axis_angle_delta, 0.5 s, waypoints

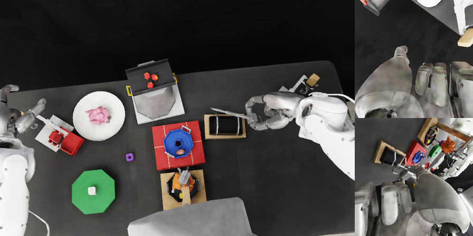R 450 -243 153, -13 59 -80, -97 9 23, 30, tips -42 -76 198, -40 -114 198, -19 -77 100, 0 -79 94, 19 -84 81. L 580 370 233, 64 -46 -62, 57 82 -2, 74, tips -54 58 200, -53 144 200, -17 76 101, 2 78 95, 21 81 85. Camera 181 25 1073, 32 -5 -95, -16 -99 0

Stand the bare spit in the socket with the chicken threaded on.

right position: 3.4 16.4 10.3; rotation: 0.54 0.84 0.01 33.6; gripper: 1.5; thumb: 0.0 0.0 0.0; index: 0.0 0.0 0.0
left gripper: 7.7; thumb: 0.0 0.1 0.0; index: 0.0 -0.1 0.0; ring: 0.0 0.0 0.0
